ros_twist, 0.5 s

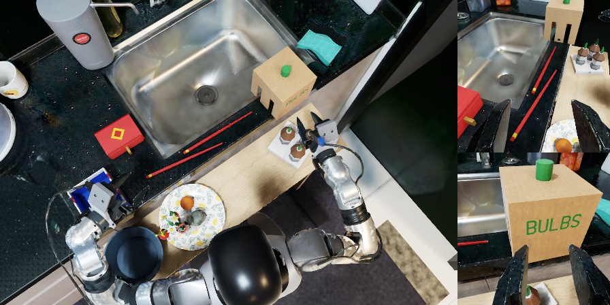R 317 -282 114, 99 3 -13, 4 -100 7, 36. L 272 183 184, 55 -80 -26, -82 -57 2, 54. Camera 4 45 1070, 29 -10 -95, -33 -95 0

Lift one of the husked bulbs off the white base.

right_twist: {linear: {x: -0.071, y: 0.027, z: -0.078}, angular: {x: -0.02, y: -0.04, z: -0.29}}
right_gripper: {position: 0.054}
left_twist: {linear: {x: 0.000, y: 0.000, z: 0.000}, angular: {x: 0.00, y: 0.00, z: 0.00}}
left_gripper: {position: 0.054}
